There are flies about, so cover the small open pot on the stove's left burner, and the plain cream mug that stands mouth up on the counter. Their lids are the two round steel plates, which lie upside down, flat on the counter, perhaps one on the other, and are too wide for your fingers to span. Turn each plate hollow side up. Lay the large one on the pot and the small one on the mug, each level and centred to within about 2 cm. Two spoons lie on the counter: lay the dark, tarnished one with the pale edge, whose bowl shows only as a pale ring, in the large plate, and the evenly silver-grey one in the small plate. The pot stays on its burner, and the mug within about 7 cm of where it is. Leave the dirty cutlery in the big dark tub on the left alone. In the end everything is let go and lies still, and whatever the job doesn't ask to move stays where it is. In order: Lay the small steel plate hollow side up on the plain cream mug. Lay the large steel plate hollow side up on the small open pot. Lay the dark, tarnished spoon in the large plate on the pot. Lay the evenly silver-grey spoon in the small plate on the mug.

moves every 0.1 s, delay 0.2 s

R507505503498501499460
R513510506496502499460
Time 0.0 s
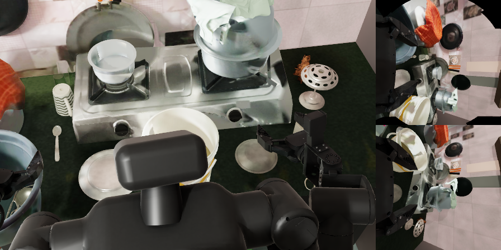C551 R558729440462526589592500539108e573747310 L395727414511525596599502488109e412744282

R519525513493504497460e524492507
R522538518490505496460e529489510
R511553520487505496474
R500559523487505496484
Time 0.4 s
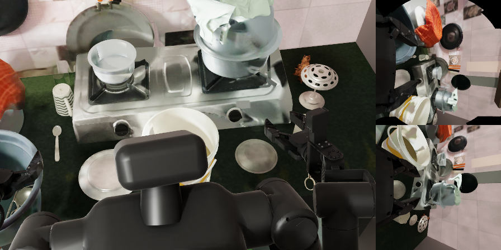C551 R566738444468536588594500534061e578746314 L395727414511525596599502488109e412744282

R488560524488504497494
R485560525487505497500
R481558526487504497500
R480555529488504497500e492512546
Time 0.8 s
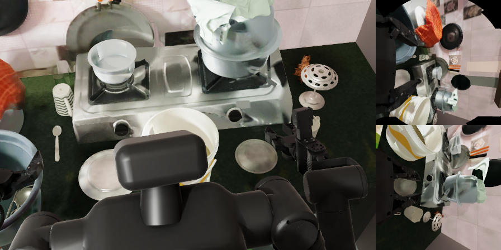C551 R565763454479554582597500525045e581748325 L395727414511525596599502488109e412744282

R481555531488505498500
R480554533488504499500
R482549535492503499500
R484546535495502500500
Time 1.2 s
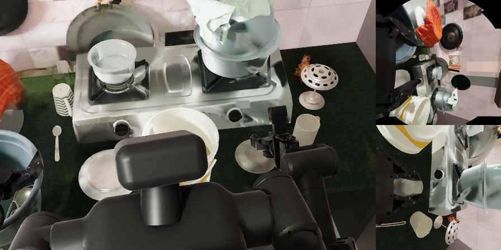C551 R559787466488568572598499517045e577752342 L395727414511525596599502488109e412744282

R489534525497501500500
R493522517
R497509509e502498509
R498504502e504498504
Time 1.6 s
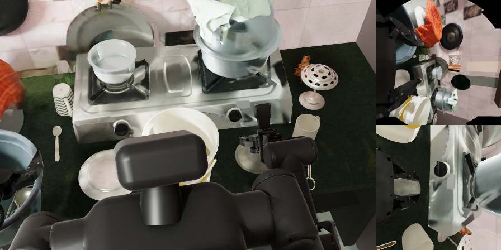C551 R555800477490571569599500515045e573753353 L395727414511525596599502488109e412744282

hold
hold
hold
R500503502
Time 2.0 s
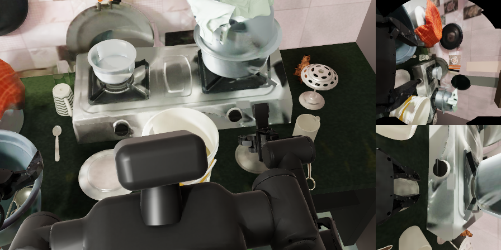C551 R555801477489571569599500516045e573753354 L395727414511525596599502488109e412744282

R500504504
R499504504
R499504505
R499505505
R499505505
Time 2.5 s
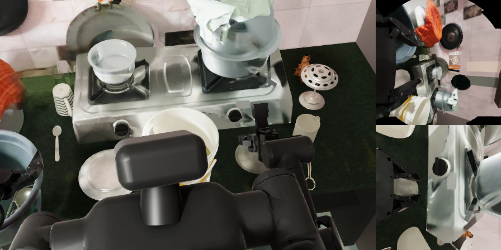C551 R555803479489571569599500515045e573753356 L395727414511525596599502488109e412744282

R499504505
R499504505
R499504504
R499505504
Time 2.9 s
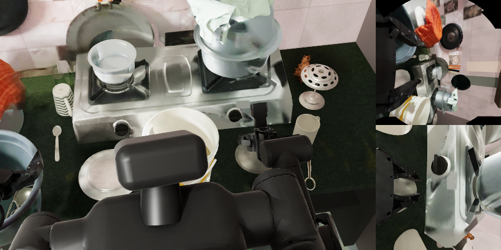C551 R554805481489571569599500515045e572752357 L395727414511525596599502488109e412744282

R499505505
R499504505
R498504505
R498505505
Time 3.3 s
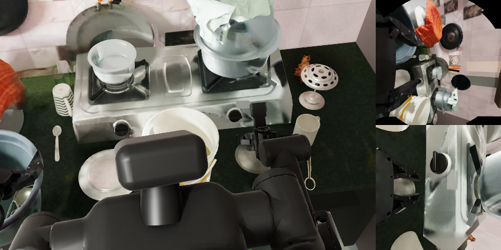C551 R554806483489572569599500515045e572752359 L395727414511525596599502488109e412744282

R498505504
R498505504
R498506504e502497506
R498507503e503497506
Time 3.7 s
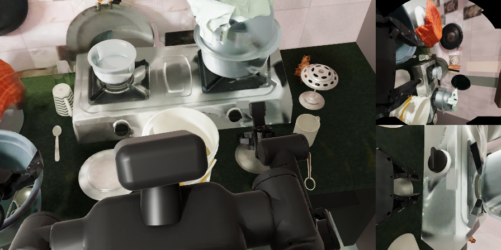C551 R554807485490571570599500515045e571752360 L395727414511525596599502488109e412744282

R500500500500500500500
R500500500
hold
hold
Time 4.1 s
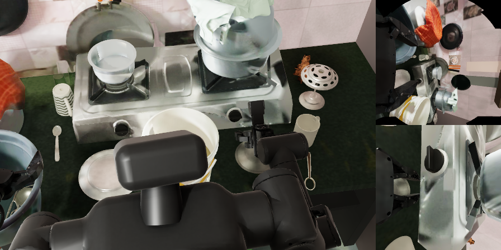C551 R553807487489570570599500516045e572751362 L395727414511525596599502488109e412744282

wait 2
R500500498
R500499498
R502498489
R503497482
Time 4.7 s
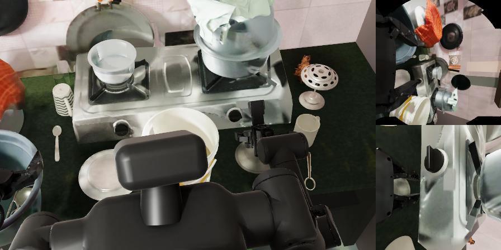C551 R553807487489571570599500516045e572751360 L395727414511525596599502488109e412744282

R506498472
R507499465
R508501461
R508502460
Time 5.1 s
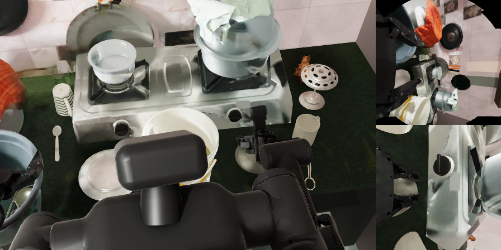C551 R554806477489570570599500516045e574752352 L395727414511525596599502488109e412744282

R508502460
R508502460
R507502462
R506502463
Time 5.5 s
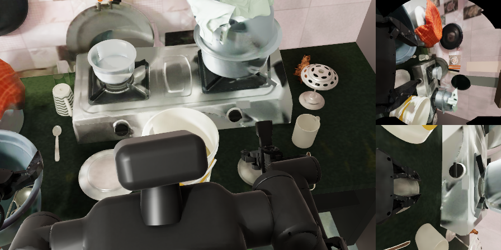C551 R557806462489570570599500516045e578752337 L395727414511525596599502488109e412744282

R505501469
R504501474
R503501483
R501501489
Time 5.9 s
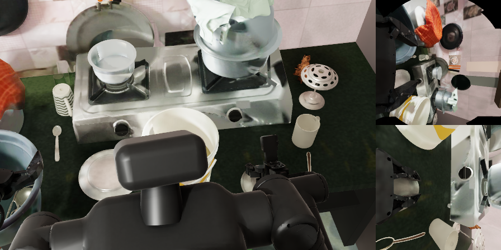C551 R559806450489571570599500515045e579749326 L395727414511525596599502488109e412744282

R500500495
R499499498
hold
hold
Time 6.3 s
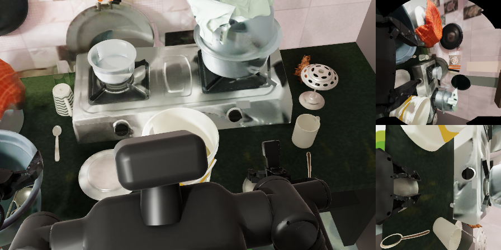C551 R560807447489571570599500515045e580748322 L395727414511525596599502488109e412744282

R500491499501501502500
R500483499502502503500
R503472490508508513494
R506466480512513523494
R514479461513516533500e472477431
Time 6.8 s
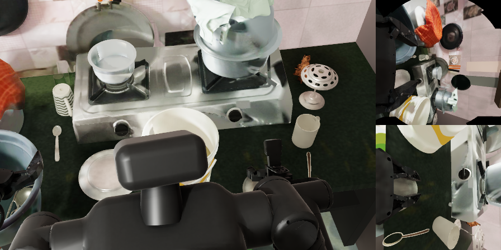C551 R559799447486565575599509511044e576747315 L395727414511525596599502488109e412744282

R517487453515517539500e468470432
R523506444511515541500
R520511444510512544500
R521517448509508545500e502485484
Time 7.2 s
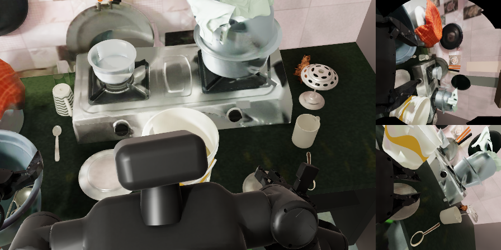C551 R561791431473534590580560501040e567740295 L395727414511525596599502488109e412744282

R519523451508503545500e517494500
R515532461506499542500
R512539471506496540500
R508534487504496528500
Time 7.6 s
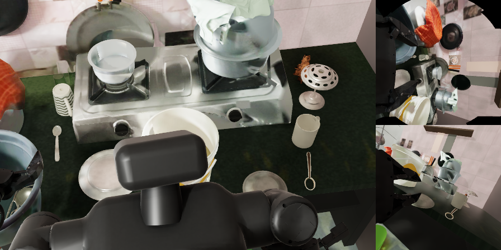C551 R568797411466500594525596509040e567738293 L395727414511525596599502488109e412744282

R505528498501497517500e522516539
R501512502501499508500e515507522
R499507501
hold
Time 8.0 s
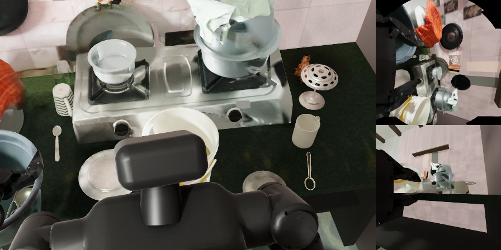C551 R570807407465484592495599515040e574743305 L395727414511525596599502488109e412744282

hold
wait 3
R497500506
R495500511
R492498518
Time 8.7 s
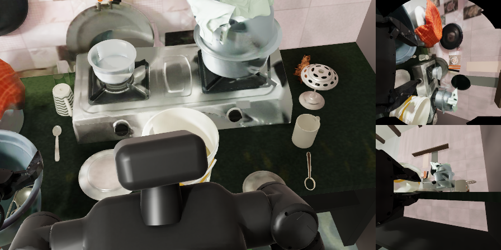C551 R570808408465486592495599514040e575744306 L395727414511525596599502488109e412744282

R490498523
R491497520e505503511
R493497515e507501509
R494499506501498500460
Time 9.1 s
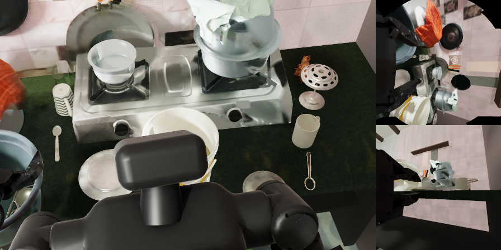C551 R567808416466485593495599514040e575745309 L395727414511525596599502488109e412744282

R497498502501499500460
R499499501500500500471
R499500500500500500491
R500500499500500500494
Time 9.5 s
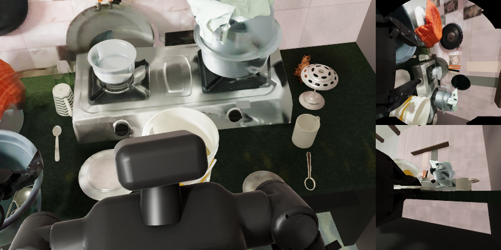C551 R566807417464484592495599515007e576746310 L395727414511525596599502488109e412744282

R500500499500500500494
R500494497500500500494
R501488495
R502471493503500501494
R503457492506500503494
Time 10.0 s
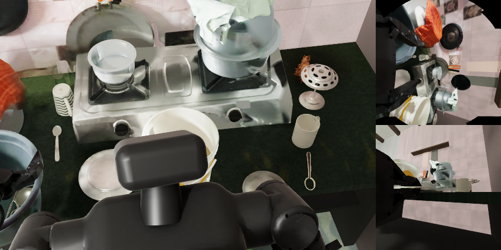C551 R566805417464484592495599515006e577744308 L395727414511525596599502488109e412744282

R502460493507500503500e509484484
R501468495506500502500e510487490
R498482497503499501500
R498493499
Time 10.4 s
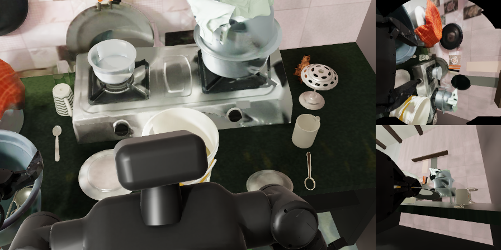C551 R567790415466476591491597523003e579740302 L395727414511525596599502488109e412744282

R499498500
R499498501
R499498500
R499497500
R500497501
R500498501
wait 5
R495492504501500499498
R491485508502500497498
R487473516506502487498
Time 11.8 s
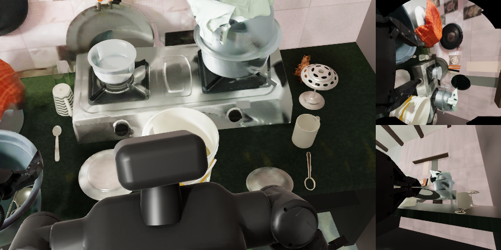C551 R566788415465475590491597524003e579738301 L395727414511525596599502488109e412744282

R485466522509504477498
R490465524513506468498e498496493
R496470523515507460498e501498499
R500477522514508458498
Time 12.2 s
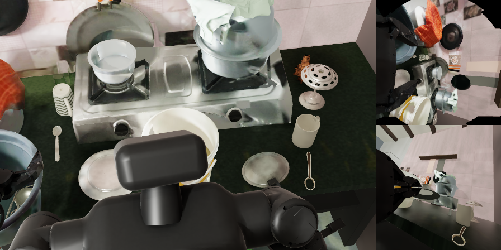C551 R562777424462476589524591535003e577738298 L395727414511525596599502488109e412744282

R505481522515509459498
R510483522514510458498
R514486523512511458498e509502511
R517489522510511458498e516498511
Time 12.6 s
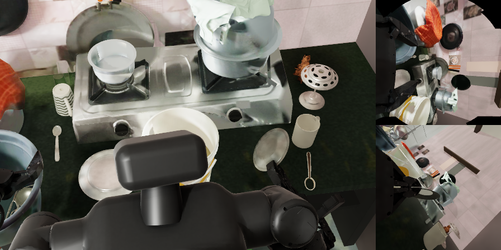C551 R563770432460484590576549543003e577739300 L395727414511525596599502488109e412744282

R516492521508510456498
R519494520506510456498
R521492520505510456498
R522493520501509456498
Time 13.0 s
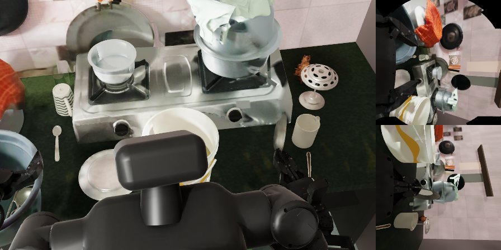C551 R570768441468498595594486531003e581738303 L395727414511525596599502488109e412744282

R522494519499509456498e518486500
R521494518496508456498
R519496517492507456498
R520496519489505457498
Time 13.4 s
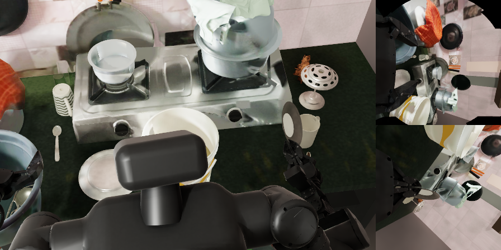C551 R580768449486518597568431523003e588735305 L395727414511525596599502488109e412744282

R519500521485504458498
R521506526486503466498
R520511531488501474498
R518514525492501485498
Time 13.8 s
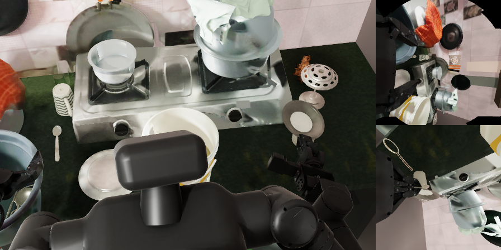C551 R591770457511539591521409537003e597731314 L395727414511525596599502488109e412744282

R512510519497500494498
R506506509
R502502504
hold
